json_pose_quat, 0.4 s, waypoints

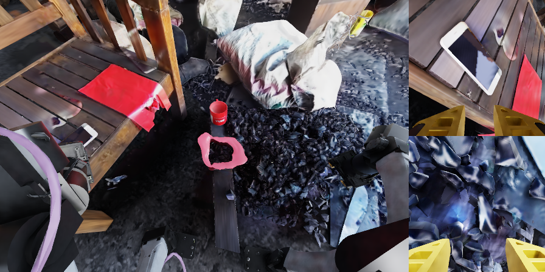R 312 -386 124, 11 -19 -98, -90 -43 -1, 42. L 166 350 403, 42 73 -53, 72 9 69, 20. Camera 102 21 700, 45 14 -88, 16 -98 -7
{"right": {"position": [0.312, -0.386, 0.124], "rotation": [0.053, 0.840, -0.531, 0.097], "gripper": 0.042}, "left": {"position": [0.166, 0.350, 0.403], "rotation": [0.022, -0.472, -0.737, -0.483], "gripper": 0.020}}

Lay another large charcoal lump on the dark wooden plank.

{"right": {"position": [0.305, -0.392, 0.080], "rotation": [0.048, 0.865, -0.491, 0.090]}, "left": {"position": [0.165, 0.351, 0.402]}}
